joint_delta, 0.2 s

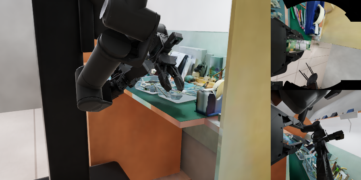R joints 25 -54 81 -103 -77 -67 47, 83 -83 161, 64 74 22, 52 -21 -83, 65. L joints -25 13 -69 -117 33 65 -7, 187 -235 85, -6 -75 -65, -97 -10 21, 53. Camera -297 -996 322, 37 89 -26, 92 -39 0

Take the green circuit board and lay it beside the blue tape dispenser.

R501499500500497500498501 L473441411547428482543494
